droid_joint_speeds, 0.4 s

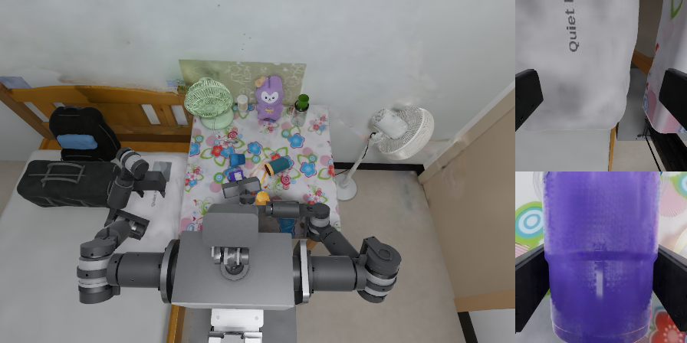R joints 150 -110 -2 67 21 -77 -102, 456 39 46, 62 18 -77, 28 -96 0, 61. L joints -119 -79 112 -115 -32 137 -40, 363 404 86, -5 -1 -100, 1 -100 1, 86. Camera -123 -43 1212, 48 -1 -88, 2 -100 2

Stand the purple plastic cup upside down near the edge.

[0.10, -0.01, 0.10, 0.10, 0.07, -0.14, -0.05, 0.30, 0.00, 0.00, 0.00, 0.00, 0.00, 0.00, 0.00, 0.00]
